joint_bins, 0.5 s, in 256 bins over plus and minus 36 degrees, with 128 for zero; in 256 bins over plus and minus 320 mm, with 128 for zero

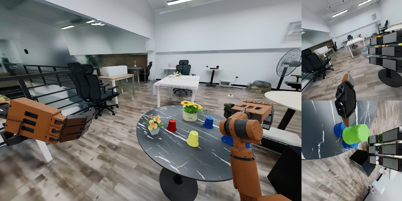R joints 142 -92 -92 -97 -68 73 19, 588 -529 142, 0 0 -100, 35 94 0, 74, tips -132 -45 138, -175 -127 131, -153 -158 128, -129 -184 115. L joints -136 -39 -102 100 -125 -112 -67, 492 404 242, 94 27 -19, 32 -90 29, 87, tips -133 50 136, -179 148 125, -153 175 125, -127 201 113. Torso joints 299. Base. Camera 75 0 515, 92 1 -38, 1 -100 -1

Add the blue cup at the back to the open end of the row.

141 125 129 128 129 131 115 164 128 128 128 128 128 128 128 128 128 128 128 128 128 128 128 128 128 128 128 182 128 128 128 128 128 128 128 128 128 128 128 128 128 128 128 128
